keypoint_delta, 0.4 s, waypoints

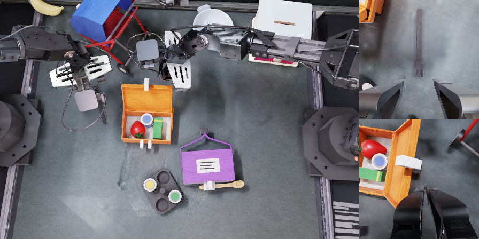R -45 832 341, -50 86 -10, -18 1 98, 0. L -242 883 342, 3 100 -4, -95 2 -32, 39. Camera 939, 1 97 26, 100 -1 0

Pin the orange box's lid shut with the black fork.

R503491457495499506496499506 L500528500497500499505500502
